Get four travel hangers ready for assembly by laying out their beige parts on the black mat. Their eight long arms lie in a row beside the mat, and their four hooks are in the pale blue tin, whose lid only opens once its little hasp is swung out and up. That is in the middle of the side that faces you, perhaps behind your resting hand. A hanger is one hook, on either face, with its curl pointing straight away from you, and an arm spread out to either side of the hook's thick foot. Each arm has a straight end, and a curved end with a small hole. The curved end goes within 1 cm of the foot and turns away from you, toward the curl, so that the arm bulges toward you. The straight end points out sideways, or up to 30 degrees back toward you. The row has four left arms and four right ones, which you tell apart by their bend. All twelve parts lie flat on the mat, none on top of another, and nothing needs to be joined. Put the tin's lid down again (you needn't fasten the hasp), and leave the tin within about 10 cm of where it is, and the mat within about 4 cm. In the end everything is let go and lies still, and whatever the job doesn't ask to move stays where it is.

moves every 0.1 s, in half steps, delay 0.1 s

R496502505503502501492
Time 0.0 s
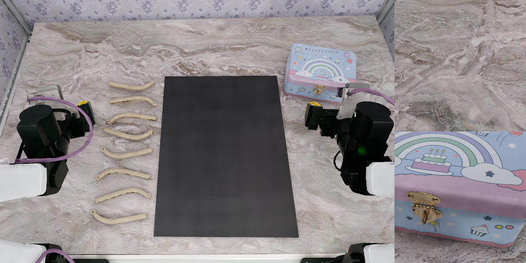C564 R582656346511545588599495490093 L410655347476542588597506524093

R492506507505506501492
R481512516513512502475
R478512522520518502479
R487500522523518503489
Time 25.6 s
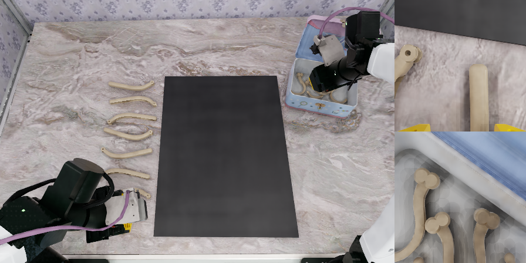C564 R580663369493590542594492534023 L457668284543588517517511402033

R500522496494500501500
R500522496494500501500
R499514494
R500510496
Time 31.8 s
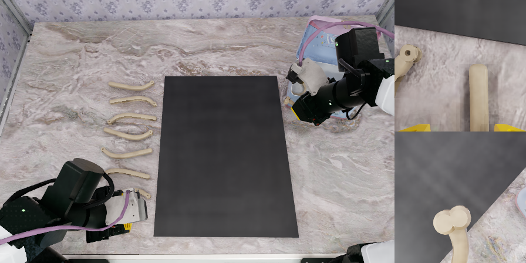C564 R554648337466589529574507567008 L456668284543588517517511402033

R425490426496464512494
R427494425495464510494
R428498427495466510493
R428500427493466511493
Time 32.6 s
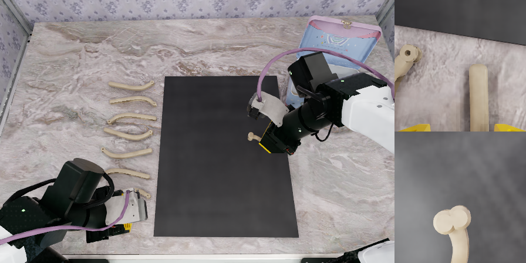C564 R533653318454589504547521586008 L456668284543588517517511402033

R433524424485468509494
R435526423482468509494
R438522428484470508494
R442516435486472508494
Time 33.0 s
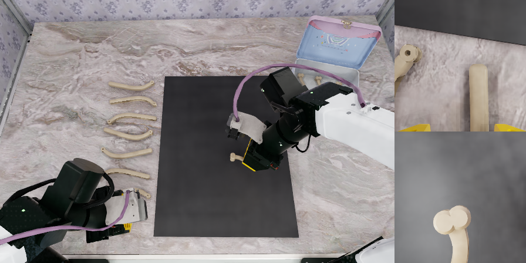C564 R523658308454588488533530590008 L456668284543588517517511402033

R457506451491480508493
R463502462493482509494
R466500467495484508494
R468496470498486508494
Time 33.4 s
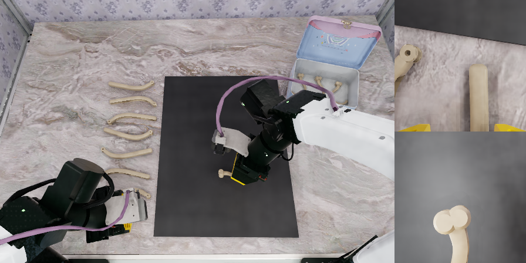C564 R517662302455586477524536590008 L456668284543588517517511402033

R474490480521450520494
R482484490546416533494
R485484495564386541494
R486484497573370547494
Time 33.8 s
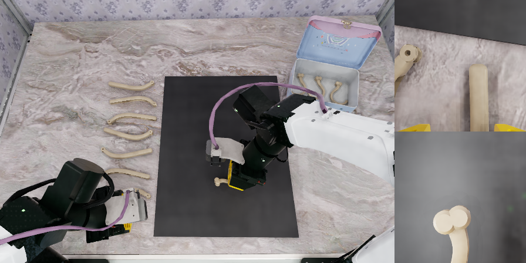C564 R515663299456586473493526596008 L456668284543588517517511402033

R486484497578362549494
R487484494579358550494
R489492493558394538494
R490498492533432524494
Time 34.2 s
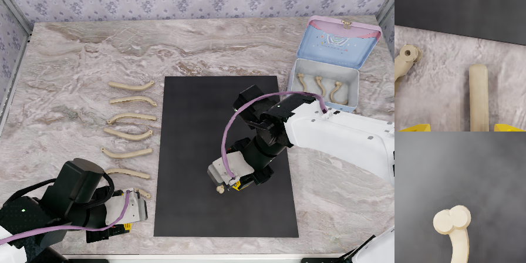C564 R515663299456586474435490576008 L456668284543588517517511402033

R491504489515464514494
R491506489505480509494
R491504489501488506494
R491506489498492504494
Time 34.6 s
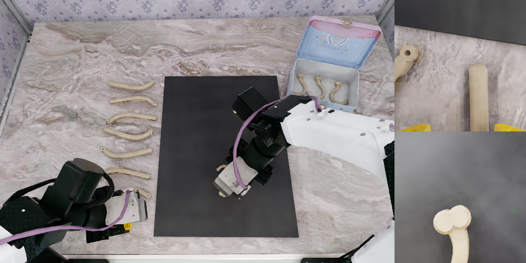C564 R515665299458586472426486566008 L456668284543588517517511402033

R491502489498494504494
R489496490499496505494
R489488493502496508494
R489486493502496508494
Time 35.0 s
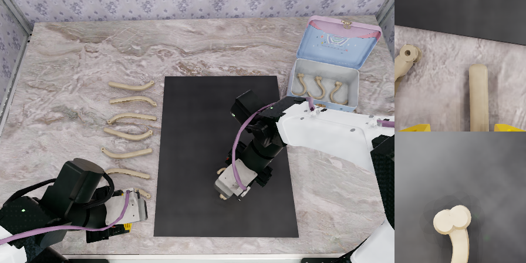C564 R516668298460586469425488565008 L456668284543588517517511402033

R489486493502496508494
R489486493502496508494
R489486493501496506494
R492488495
R496488498
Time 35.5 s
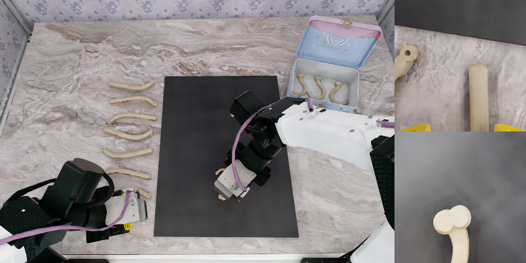C564 R515668298458585469424487564008 L456668284543588517517511402033

R500490500
R500490500
R500494500
hold
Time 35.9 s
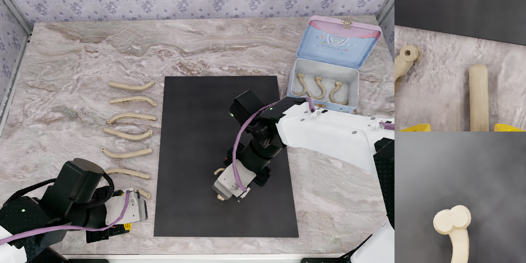C564 R514666298457585469424485564008 L456668284543588517517511402033

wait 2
R504514495499496498494 L495514491493500504500
R508528490496492498494 L491526485485500509500
R509534488495488496494 L489532481479500512500
R511540487492488495494 L489532481481500511500
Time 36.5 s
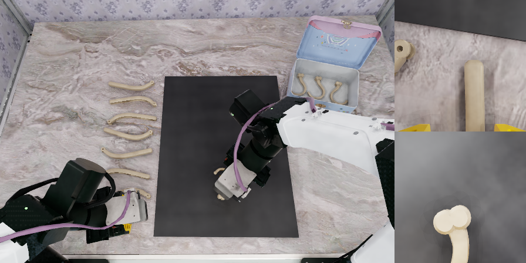C564 R514666298457585469423484562008 L456670283541590514517507402033

R511542487491490493494 L491522485486500508500
R511538487491494493494 L493518488488500507500
R507522491495496496514 L493516488490500506500
R502510496499498498514 L492518486487500506500
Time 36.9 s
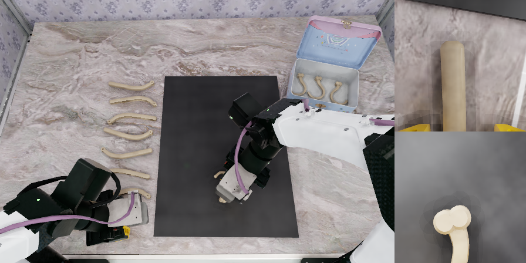C564 R515669297459585466420485559009 L454674280536593505516499401033

R501496502503500501511 L492516486488500507500
R499484503507500503500 L491520482486500508500
R501456513510504505500 L492518484488500507467
R504432523514508508500 L491516485491498505467
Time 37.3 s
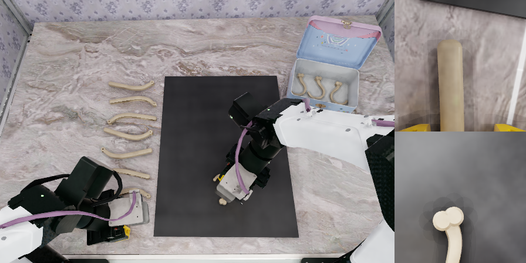C564 R514668297458585468421483558020 L454674280535594504516498401023

R509434523511510507500 L489514481490498503487
R522434533505518501500 L489514481491498505490
R532434546502526499500 L490512483493500504490
R536436548500528496500 L491512482492500502490
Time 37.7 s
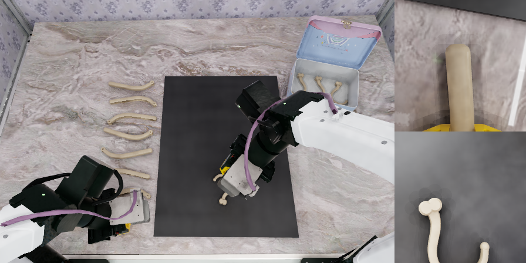C564 R515657300453585476424474559020 L455674281535594504516498401011

R546452557500530493500 L492508486497498502490
R553468561501530490500 L494502490500500500490
R561482566502532487500 L495498491502500499490
R564490571505532485500 L500486500509500495490
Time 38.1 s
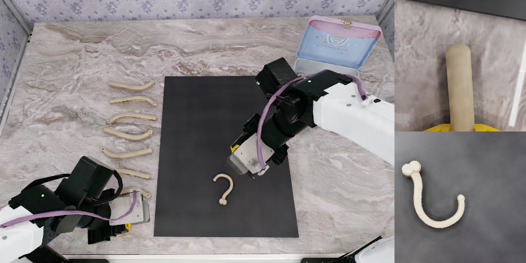C564 R521650309449585484432472568020 L455674281536593505516499401011

R567498576506532483500 L507476508515500491490
R570502582508532481500 L510468513519500489490
R572506585506534480500 L519470512515502491490
R572512585504534479500 L527472507510504494490
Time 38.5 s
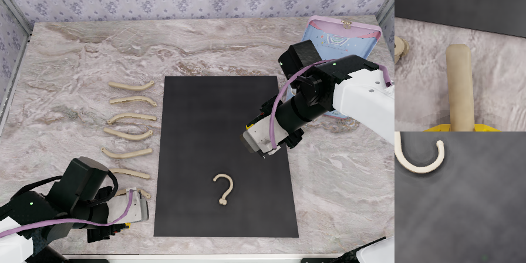C564 R529647320450586496442470576020 L456670283541590513516507402011

R573518587503534477500 L536470509509504495490
R574518588503534477500 L553464515507504496490
R574516588503536477500 L570458523505504497490
R575516590504536479500 L583458525502506499490
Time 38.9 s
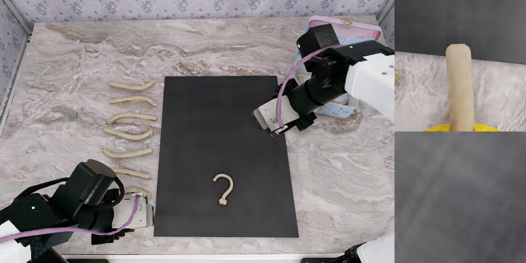C564 R539646333456589507453470583020 L463667281543590510506508401011

R577516589504536479500 L587464529502504499490
R579516593505536478500 L593464530502504499490
R580514594504536476500 L597462530503506498490
R580514594504536476500 L601464528503508498490
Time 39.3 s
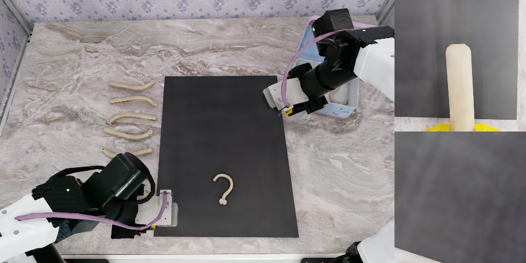C564 R547646343461591514462470588020 L473665281540592503499503400011

R580516594504538476500 L601468524502510499490
R581518589503538477500 L597470521500510500490
R565520566500530481500 L570476519
R561520559499528482500 L557480513500504500490
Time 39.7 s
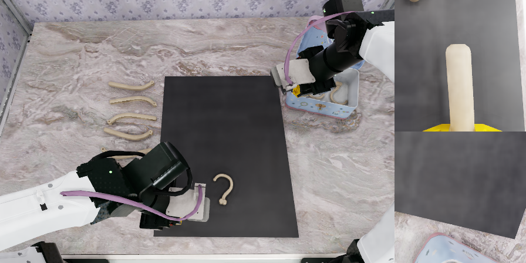C564 R555646355470593522473469591020 L488661284539592498490502401011

R558522554499526482500 L545486505498504504490
R559522556499526482500 L549486503496506505490
R558524547497526483500 L543488502496504505490
R554524540496524486500 L535490500498504504490
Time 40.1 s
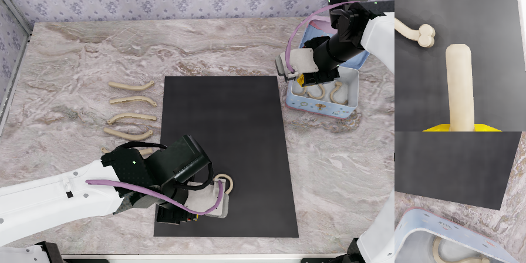C564 R560646362475593526479469593020 L496659285539592496486502401011

R548522534496520486500 L527492498496502505490
R544524530496518486500 L522494498496502505490
R542528526497516488500 L522492498
R540530525496516489500 L522494498498502504490
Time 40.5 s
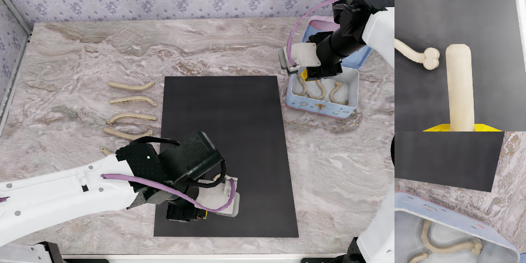C564 R563646365479594527483469593020 L501658286537593495483501401011

R542530526496516489500 L522494498496504505490
R540528527497516488500 L521494499495504503490
R537524522497516488500 L515496498
R532522518498514489500 L509496495
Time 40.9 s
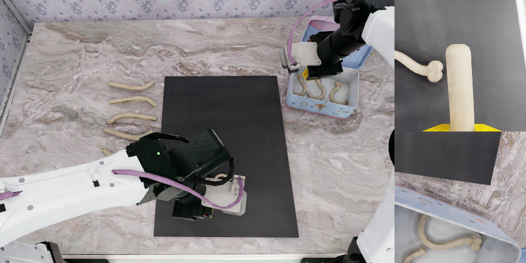C564 R564647367480594527484470594020 L503657286536593494482500402011

R530522519498512489500 L506496494
R530522519498512489500 L507496496
R530522519498512489500 L509496495
R525518515498510492500 L509496495
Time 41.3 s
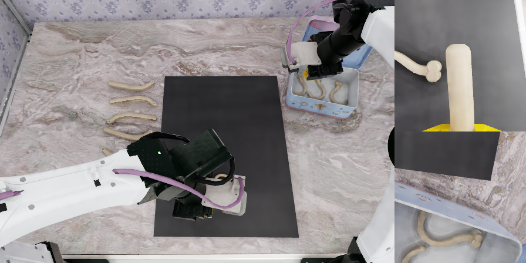C564 R565648367482595527486470594020 L503657286536593493482500402011

R518510510500506496500 L507498496
R510500508 L502500496
R503498505 L501500497
hold
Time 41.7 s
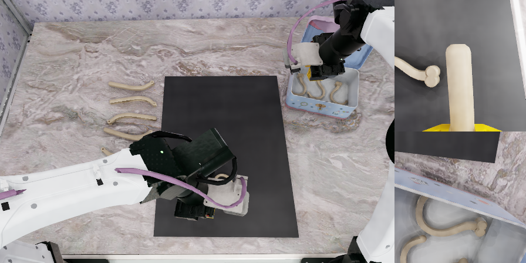C564 R568650369486595527488472595020 L504657285536593492481499402011

hold
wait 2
R497500499494544513500
R497500499486586527500
R497500499480622537500
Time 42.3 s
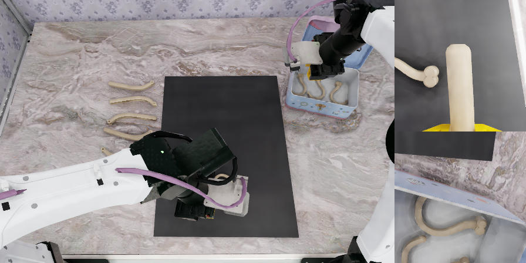C564 R568650369486595527498473596020 L504657285536593492481498402011

R497500499476640542500
R497500499476650545500
R497500499475654548500
R498502497475656548500
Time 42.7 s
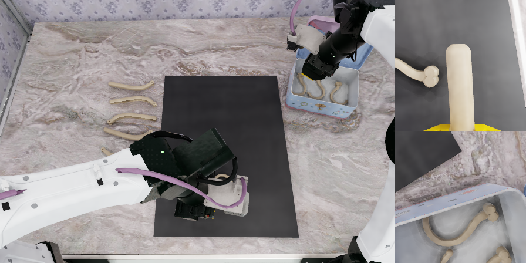C564 R568650369486595527561487578020 L504657285536593492481498402011

R498502497473658549500
R498502497473658549500
R498502497473658549500
R498502497473658549500
